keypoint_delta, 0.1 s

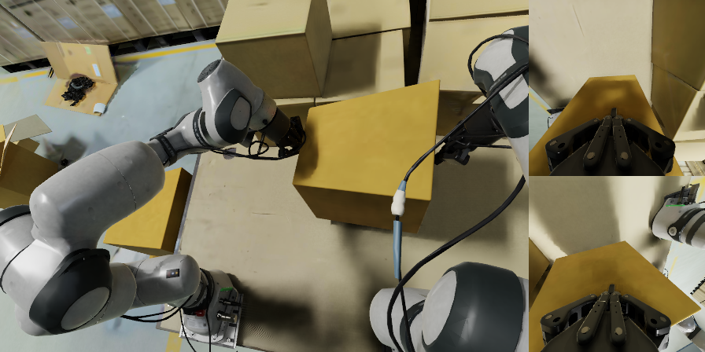R 181 742 337, -57 82 -8, -35 -34 -87, 0. L -132 748 421, 38 91 -13, 32 0 95, 0. Camera 1038, -29 86 41, 95 32 0

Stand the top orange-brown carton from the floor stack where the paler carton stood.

R504484505485489496490492503 L551482500510493488514492497
